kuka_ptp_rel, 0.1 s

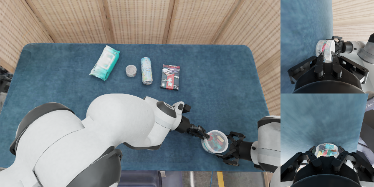R joints -3 17 -36 -150 63 131 -28, 316 -405 20, 20 52 -83, -93 36 0, 82. L joints -29 41 -16 -113 -96 127 17, 348 -314 63, -30 -89 -35, -10 -33 94, 23. Camera 217 -28 848, 38 2 -93, 7 -100 1

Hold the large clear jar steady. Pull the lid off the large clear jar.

R: GRIP(71.0)
L: PTP_REL {A1 0.06, A2 -0.82, A3 -0.10, A4 -0.36, A5 0.11, A6 0.01, A7 -0.55}
L: GRIP(0.0)
